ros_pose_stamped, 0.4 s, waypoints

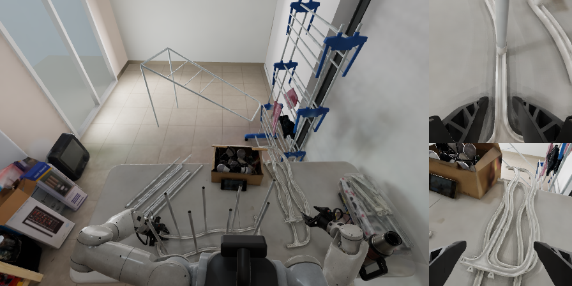R 356 -410 183, 76 29 -59, 37 -93 3, 82. L 267 347 19, -1 -53 -85, -100 3 0, 30. Camera -107 80 1196, 68 1 -74, 3 -100 1
right_pose: {position: {x: 0.3562, y: -0.4104, z: 0.1827}, orientation: {x: -0.873, y: -0.175, z: -0.449, w: 0.074}}
right_gripper: {position: 0.0824}
left_pose: {position: {x: 0.2668, y: 0.3469, z: 0.0185}, orientation: {x: 0.668, y: -0.690, z: 0.195, w: 0.198}}
left_gripper: {position: 0.0300}

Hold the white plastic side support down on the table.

left_pose: {position: {x: 0.2664, y: 0.3431, z: 0.0134}, orientation: {x: 0.668, y: -0.690, z: 0.195, w: 0.199}}
left_gripper: {position: 0.0257}
